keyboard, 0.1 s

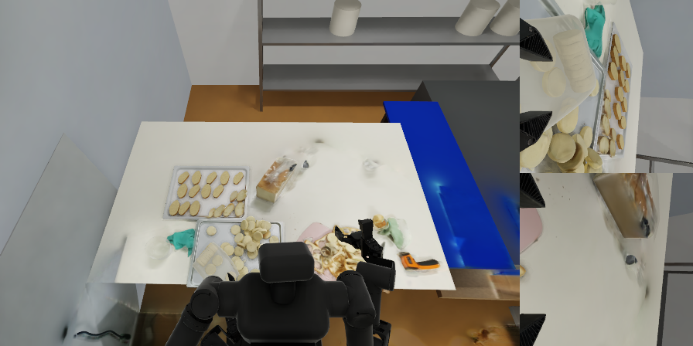R 384 1204 480, -21 57 79, 97 1 25, 108. L -198 1338 265, -31 25 92, 95 -1 32, 58. Camera 1403, -1 85 53, 100 2 0

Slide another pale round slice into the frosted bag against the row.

L> d1 r2 s2 k1
